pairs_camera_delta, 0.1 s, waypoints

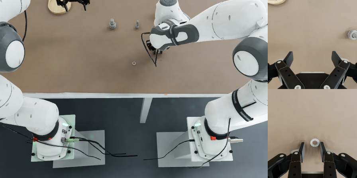R 129 -203 1133, -2 42 91, 99 -9 7, 35. L -285 -392 1037, -2 38 93, 100 -7 5, 87. Camera 985, 2 -37 -93

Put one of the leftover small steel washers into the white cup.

R: position x=+3 y=-6 z=+2 rotation rx=+2.5 ry=+1.3 rz=+2.1 grip=-35 | L: position x=+0 y=+0 z=+0 rotation rx=+0.2 ry=+0.0 rz=-0.2 grip=+1
